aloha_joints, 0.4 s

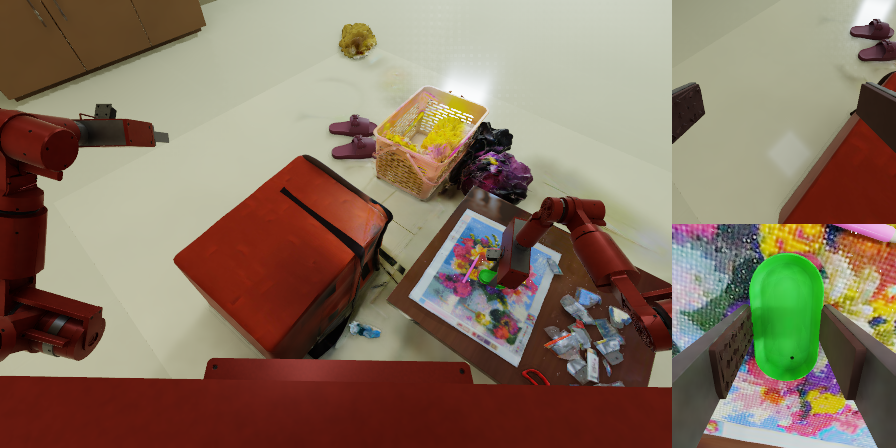R joints 145 -72 -118 -25 33 77 -74, 527 -433 27, 0 -1 -100, 94 -35 1, 38. L joints -119 -82 107 -116 0 96 -20, 646 419 407, 75 2 -66, 3 -100 0, 94. Torso joints 229. Base. Camera 113 -5 841, 59 2 -81, 2 -100 -1
[-2.085, -1.439, 1.867, -2.017, -0.004, 1.668, -0.342, 1.00, 2.531, -1.259, -2.053, -0.440, 0.576, 1.346, -1.300, 0.41, 0.229, 0.000, 0.000, 0.000]

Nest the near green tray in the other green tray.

[-2.085, -1.439, 1.867, -2.017, -0.004, 1.668, -0.342, 1.00, 2.531, -1.262, -2.054, -0.426, 0.576, 1.335, -1.304, 0.29, 0.229, 0.000, 0.000, 0.000]
